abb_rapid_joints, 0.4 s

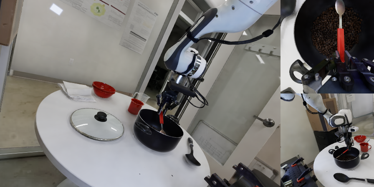R joints 7 44 -20 -108 24 144 1, 588 -132 137, -7 3 -100, 49 87 -1, 19. Camera 142 458 369, 72 -65 -24, -53 -75 40
MoveAbsJ [6.9,44.2,-19.8,-108.0,24.4,144.1,0.6], vmax, fine, tool0;
g_MoveTo 18.5;

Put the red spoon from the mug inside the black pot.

MoveAbsJ [3.5,53.2,-16.7,-101.7,27.1,147.8,-0.3], vmax, fine, tool0;
g_MoveTo 0.4;
